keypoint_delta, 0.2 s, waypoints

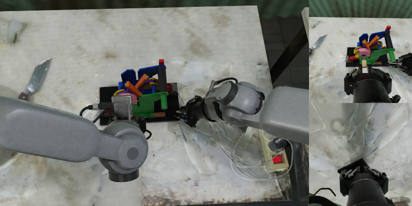R 70 960 327, -45 87 22, -44 0 -90, 14. L -69 853 280, -2 87 49, 100 -1 6, 16. Camera 996, 0 94 35, 100 0 0

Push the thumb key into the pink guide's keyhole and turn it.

R500504500498500496502500504 L500500502482503494515502496
